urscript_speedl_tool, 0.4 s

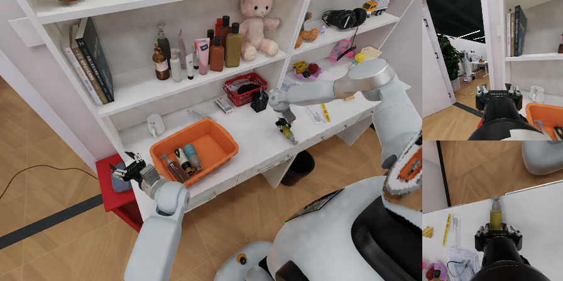R 435 873 750, 39 91 14, -86 41 -30, 41. L -352 629 401, -79 18 59, 61 7 79, 68. Camera 895, 0 79 61, 100 0 0

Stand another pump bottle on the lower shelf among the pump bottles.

speedl(in_tool([-0.001, -0.018, -0.042, 0.00, 0.00, 0.00]), a=5) # right
rq_move(255) # right
speedl(in_tool([0.000, 0.000, 0.000, 0.00, 0.00, 0.00]), a=5) # left
rq_move(83) # left
